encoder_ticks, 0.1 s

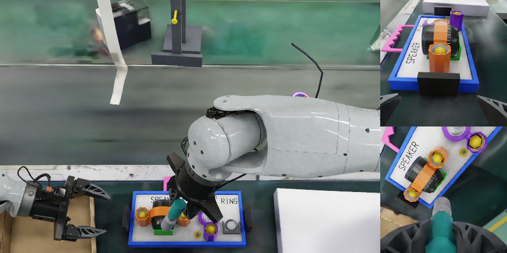R joints 36 -55 -20 -122 -125 -34 -57, 263 26 206, -6 28 -96, -81 -57 -11, 24. L joints 135 28 -87 -99 -69 -38 -49, 303 209 65, 0 -87 -50, -100 0 0, 76. Camera 0 11 855, 58 -1 -81, 0 -100 1
2457,1417,1824,663,625,1662,1399,24,3588,2361,1053,916,1266,1614,1490,76

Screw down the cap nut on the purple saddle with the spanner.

2492,1410,1806,666,503,1827,1309,0,3588,2360,1052,916,1267,1616,1489,76
